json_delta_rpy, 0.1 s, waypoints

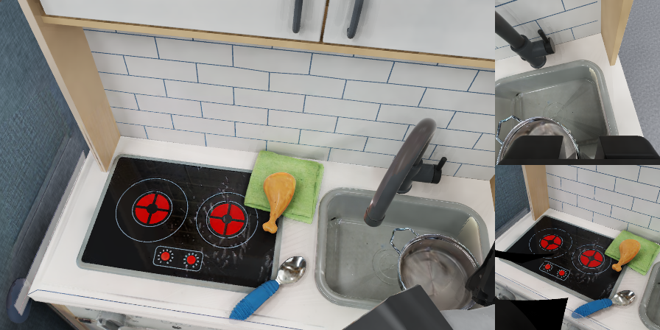R 326 -352 128, 59 4 -81, -18 -97 -18, 5. Camera 95 -108 679, 55 8 -83, 15 -99 0

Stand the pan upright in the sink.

{"arm": {"position": {"x": 43.4, "y": 1.7, "z": -18.0}, "rotation": {"roll": 0.7, "pitch": -0.1, "yaw": -0.6}, "grip": 0.00}}
